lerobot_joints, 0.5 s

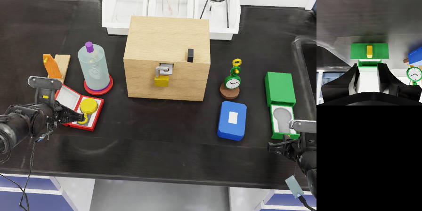R joints -9 108 -45 -19 -18 14, 446 -357 62, 79 -4 -61, 5 100 0, 25. L joints -3 109 -66 7 12 -5, 481 292 88, 64 0 -77, 6 100 5, 0. Camera 17 -17 816, 56 4 -82, 7 -100 0
{"right_j1.pos": -9.2, "right_j2.pos": 107.8, "right_j3.pos": -45.2, "right_j4.pos": -18.7, "right_j5.pos": -18.4, "right_j6.pos": 14.3, "right_grip.pos": 28, "left_j1.pos": -2.5, "left_j2.pos": 108.9, "left_j3.pos": -65.6, "left_j4.pos": 7.5, "left_j5.pos": 12.1, "left_j6.pos": -4.9, "left_grip.pos": 0}

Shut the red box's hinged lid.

{"right_j1.pos": -9.2, "right_j2.pos": 107.8, "right_j3.pos": -45.2, "right_j4.pos": -18.7, "right_j5.pos": -18.4, "right_j6.pos": 14.3, "right_grip.pos": 28, "left_j1.pos": 9.8, "left_j2.pos": 109.2, "left_j3.pos": -53.6, "left_j4.pos": 24.4, "left_j5.pos": -19.9, "left_j6.pos": -10.8, "left_grip.pos": 0}
